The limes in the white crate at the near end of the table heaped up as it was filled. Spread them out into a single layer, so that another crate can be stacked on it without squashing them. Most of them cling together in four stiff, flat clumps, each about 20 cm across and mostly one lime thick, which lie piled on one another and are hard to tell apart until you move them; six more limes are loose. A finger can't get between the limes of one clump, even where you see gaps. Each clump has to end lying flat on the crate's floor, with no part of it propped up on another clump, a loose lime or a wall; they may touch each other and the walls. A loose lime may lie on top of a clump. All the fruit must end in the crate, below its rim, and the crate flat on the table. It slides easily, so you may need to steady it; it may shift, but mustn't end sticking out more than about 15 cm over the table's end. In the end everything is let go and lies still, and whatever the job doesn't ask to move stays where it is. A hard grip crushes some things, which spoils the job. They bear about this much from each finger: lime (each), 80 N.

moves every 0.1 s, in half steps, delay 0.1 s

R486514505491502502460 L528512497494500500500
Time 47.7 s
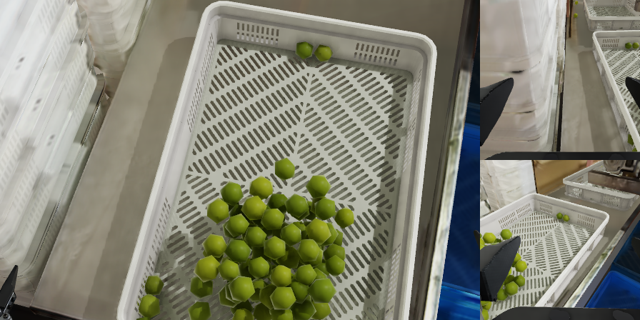C564 R580704331463528589593502538099e612671176 L423707320519527594598501480098e423675160

R475528508481506503460 L555522493487500503500
R464524512479506503460 L574522492485502502500
R462522513481504503470 L572520491485502502500
R462522513480504505482 L572520491485500502500
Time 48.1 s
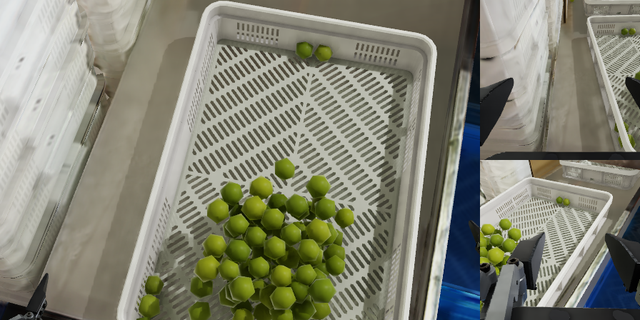C564 R576710333467539586594508533052e611673179 L432712318518537591598501481098e424676160

R464524512480506505492 L572518493487500501500
R462524511481506503500 L572520502485502500500
R462526511479506503500e512518544 L568526507483502502500
R464524514480506505500e520514550 L567522511485500502500
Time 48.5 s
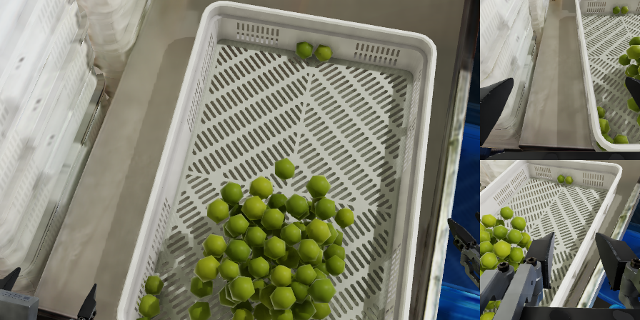C564 R570717335470552580595515526040e610679186 L446718317517548586598500480098e426679163

R462526511481504503500 L562524524485500502500
R462530511479504503500 L556526539485502502500e493548577
R466528514478506505500e558488574 L548528545485500502500e465538590
R468530513479504501500e567478585 L539532549485500502500
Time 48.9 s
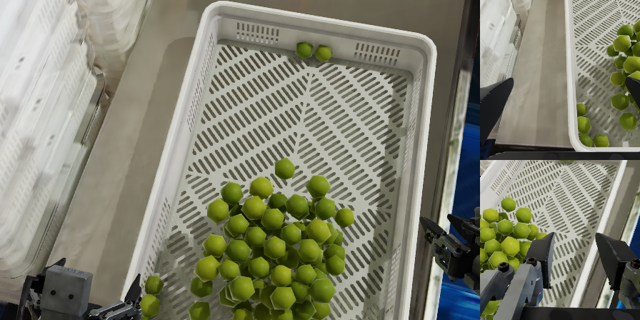C564 R563722337472563572596523518040e613682197 L458724322516558580598500481098e425687176

R468534511479504501500 L531532557486502505500
R467532510479504503500 L520532559488502507500
R468532511479506503500e525492582 L522532559486502505500
R470532511479506501500e517494581 L520534561486502505500e452478634
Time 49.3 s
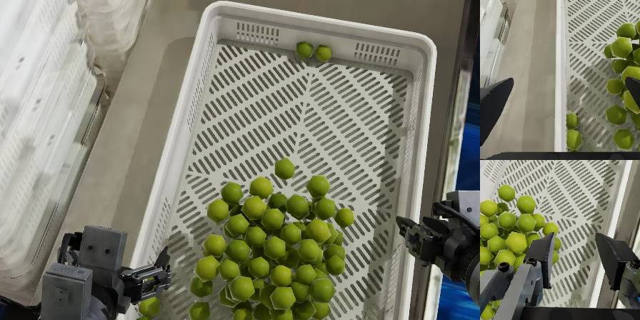C564 R556728339473573563596527510040e622680213 L465730333515566573598499481098e408687201

R473530510481504501500 L514528561490500506500
R483518510487502501500 L507520539493500504500
R483516508489502501500e509492546 L509518529493500502500e489486561
R484516506489502501500e513486547 L507518529493500504500e489484561
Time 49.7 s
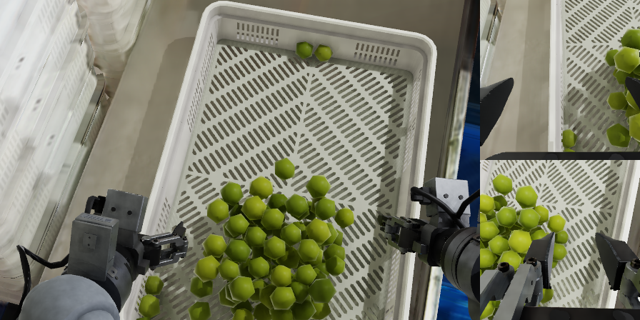C564 R551733341473580554595530503040e622681225 L469734343514571568598499480098e403685221

R490516506490502500500 L505516530495500505500
R493514504492502500500 L504514524495500503500
R491512504494502500500e514484534 L504512517e493484537
R491510504496502501500e524472537 L502508515496500501500e486480538
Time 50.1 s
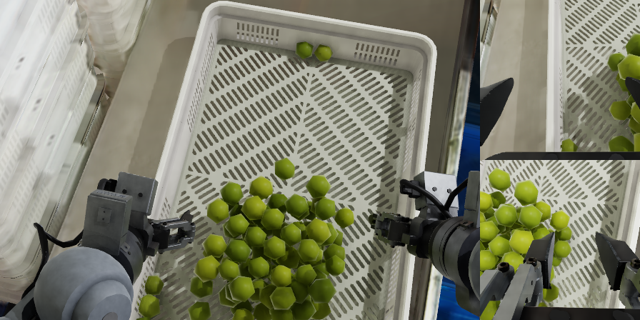C564 R549736342474583549595531500040e623680232 L470737348513574566598500480098e403683231

R497508503496500499500 L500508515
R496510501494502499500 L500508515
R495508503494502499500e513480530 L503510511496500501500e492482531
R491506502e522470534 L504508509e486474538
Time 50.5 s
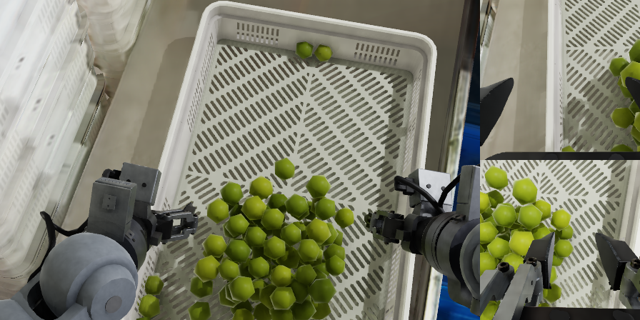C564 R547737342474585547595531497040e625677237 L471738351513576564598499480098e401681236

R503504503 L496502509
R500504498 L498504501
hold
hold
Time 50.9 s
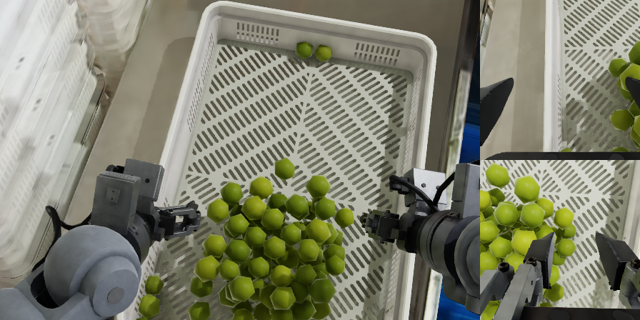C564 R547738342475585546595530497040e628673241 L472739352513576563598500480098e400678240

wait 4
R500530502 L498522501
R501560504 L495544503
R501566496e503494513 L494546499
R500568494e504490516 L497542497e489480520
R500570498 L500540500e489478526
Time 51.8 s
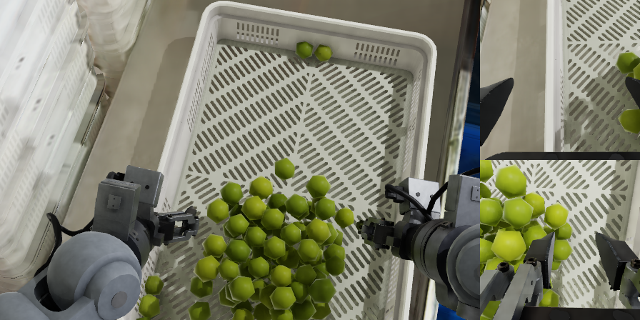C564 R547747343474585547595531497040e627674241 L471746353513576563598500480098e400678240

R501554496 L494528500
R487532495 L496512499
R475520500e491504520
R459512500e485506525 Le489480520
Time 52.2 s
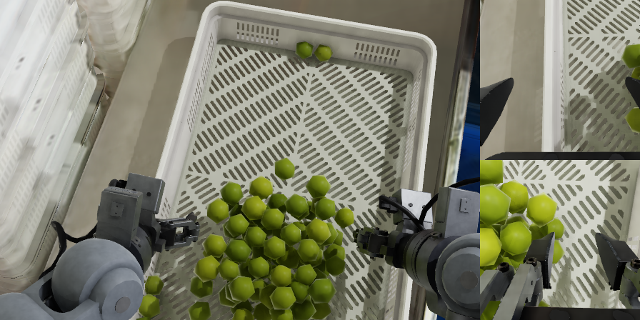C564 R546756343475585546595530497040e626675243 L471750352513577563598500480098e399675243

R456504501 Le488474524
R449498499 L495500503
R441498498
R440498493
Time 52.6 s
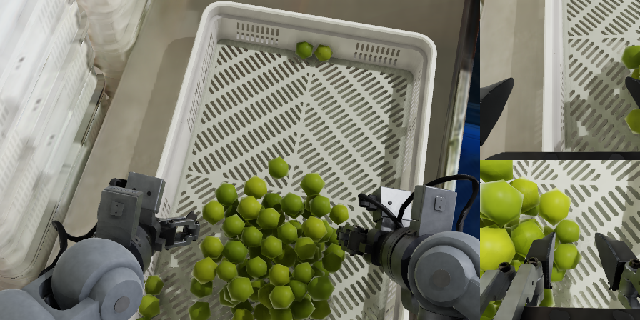C564 R540757345477585547596528496039e622677247 L471750353513576563598500480098e397672245

R447500491497498505500e483506520 Le491478518
R494468500497502497500e504486526 L496474484498512501500e467452515
R534434511495502488500 L487448470495524505500
R552440540499504487500 L499450471495524503500
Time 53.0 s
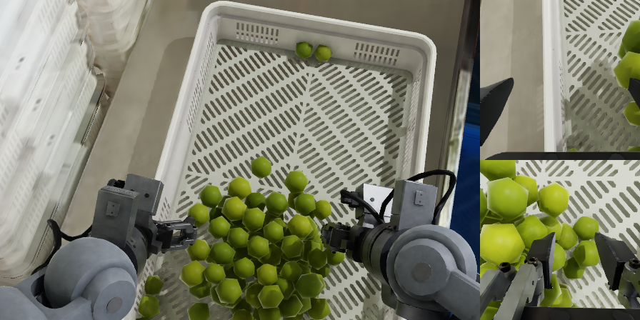C564 R536753345479587545596527494039e620677251 L469748350515578561597501474098e394668247

R547464559502504490500 L515472473496522501500
R548488553498504491500 L517486471494520500500e478454515
R531492534500504494500e506476533 L506490485496510501500e483456520
R530494538500504494500e505474538 L509494488498512501500
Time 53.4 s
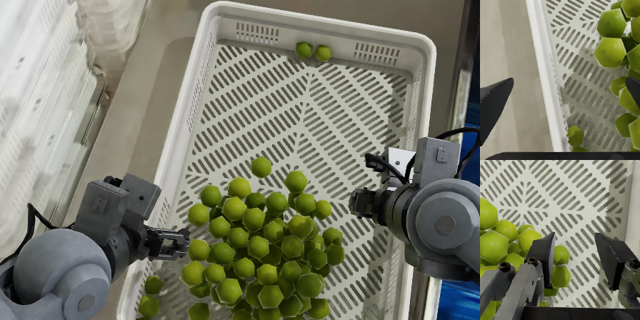C564 R546747354486588545598520491039e621673257 L471742346523580555592501461098e389659247

R538502545496502491500 L516500477495516503500
R551500560499506489500 L517500473495518505500
R530500538500504494500 L512498484498512501500e492464523
R528500536498502493500e499474535 L511500482498510501500e491458527
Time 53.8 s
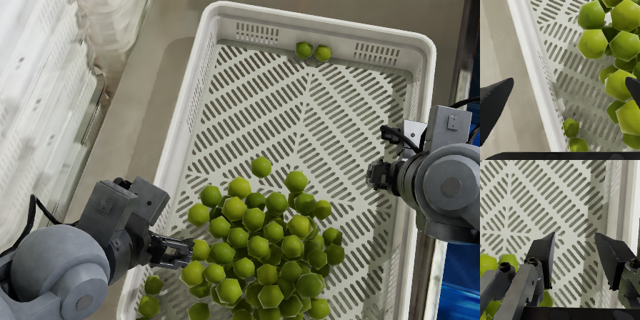C564 R553746364492589544598515488039e621669264 L474742342526582551587502451098e387655249

R536500546498504491500e497468545 L512500478495514503500
R552496563501506488500 L519498474493518502500
R532502535498504493500 L510498484497512503500
R526502535498502493500 L511500482497512503500e498464524
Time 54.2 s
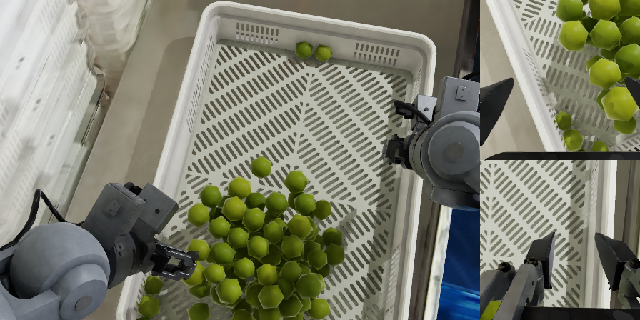C564 R561746373498590544598509485039e620665271 L476741338529584546582503443098e387649253

R536500546498502491500e490472539 L517502475495516503500e499454531
R547498559498504491500e488464547 L518498476495518503500
R535498540500504492500 L510498484496510501500
R528510538500504494500 L511500482495512503500
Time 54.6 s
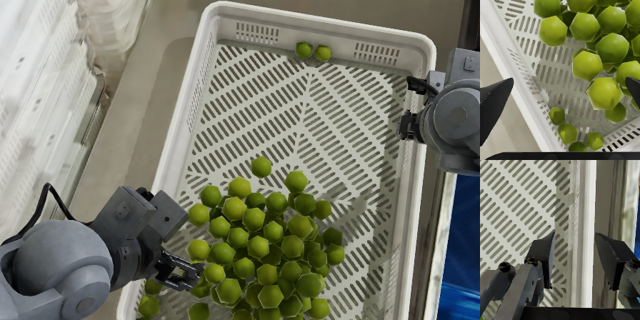C564 R568745382504590542598504483039e617661277 L479741335532586540575503434098e387644257

R523522547497502495500 L517500475495518503500e504458532
R531520555498502493500e470476546 L519500474495518503500e507450537
R527530556e466474547 L513500472495518505500
R520536552 L516500471493518504500
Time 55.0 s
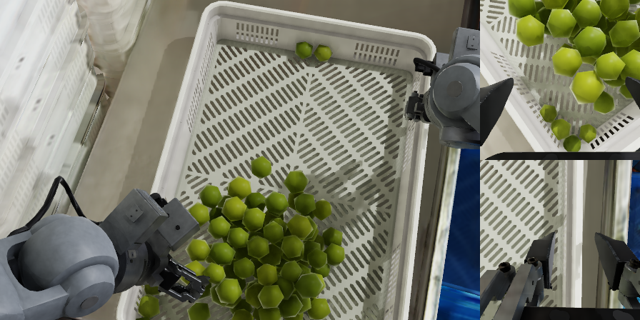C564 R573749392507591542598501482039e612659284 L482741330534588533567503426098e388638262

R516538541 L515500475493516504500e511460532
R515522522 L508500485498510501500e511456530
R510518519 L502500490498508501500
R505518522e477482525 L502502484495508503500
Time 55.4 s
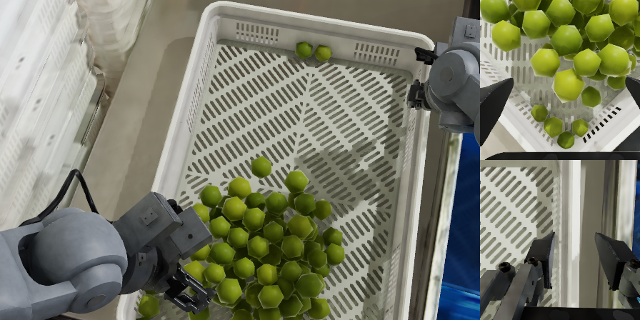C564 R576755399508591542598500481039e605657290 L486741326535590527559502419098e390632267

R501518519e475480527 L505500489498508501500
R510512519 L502502490498506501500e514458526
R505514514 L500502490e517450531
R501512511 L495498497500504502500
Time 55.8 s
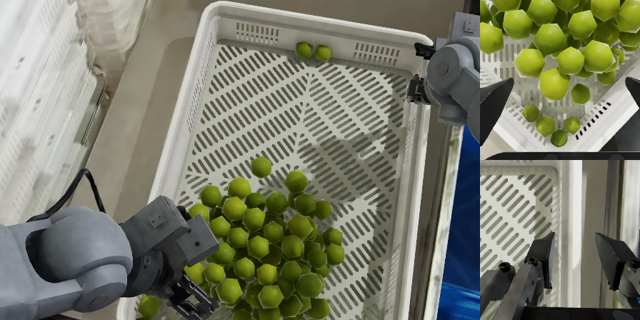C564 R576758403508591542598500481039e601655294 L488741324536591523554500416098e392628271

R501510511 L496500493
R501510511e482488516 L501500494498504501500
R501510511e481486518 L500502492e519462523
R504506507 L497502495e520456526
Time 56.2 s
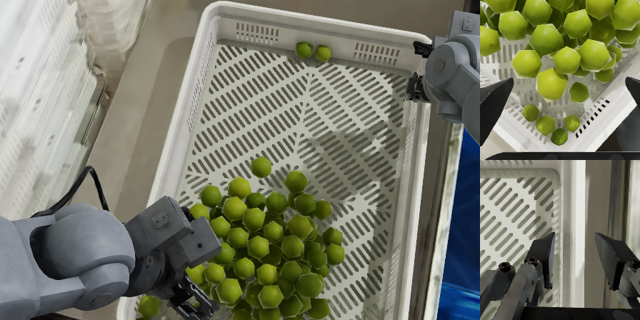C564 R576760405508591541598500481039e597654296 L488741323536591521551500414098e393625273

R501504502 L490502500
R496502501 L494500500
R494500500 L494500500
R494500500 L494500500
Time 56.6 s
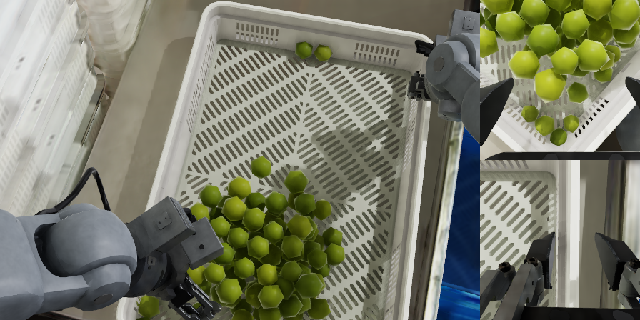C564 R578760406509591541598499481039e596653297 L488741322535591521551500414098e396620276

R494500499 L496500499
R494500499
hold
hold
